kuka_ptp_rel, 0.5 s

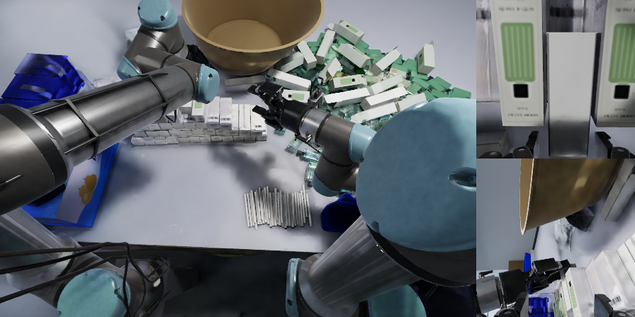R joints 80 -74 141 -218 -32 -115, 499 -23 238, 61 75 -26, -16 -21 -96, 68. L joints 66 -72 103 -134 -84 -24, 640 196 147, 26 1 -96, -3 100 0, 59. Camera 76 1 750, 42 3 -91, 3 -100 -2

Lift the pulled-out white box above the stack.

R: PTP_REL {A1 1.04, A2 0.44, A3 -0.56, A4 -0.44, A5 -0.63, A6 0.65}
R: GRIP(68.4)
L: PTP_REL {A1 0.02, A2 -0.08, A3 0.22, A4 -0.44, A5 -0.06, A6 0.08}
L: GRIP(3.3)
